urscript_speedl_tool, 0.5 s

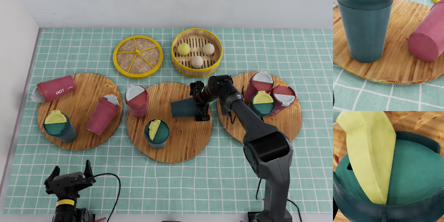R 102 909 408, -22 97 9, 12 11 -99, 99. L -328 865 164, -14 40 91, 98 -7 18, 100. Camera 969, -1 92 39, 100 1 0

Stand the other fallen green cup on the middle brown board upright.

speedl(in_tool([0.000, 0.000, 0.012, 0.00, 0.00, 0.00]), a=5) # right
rq_move(1) # right
speedl(in_tool([0.000, 0.000, 0.000, 0.00, 0.00, 0.00]), a=5) # left
rq_move(0) # left
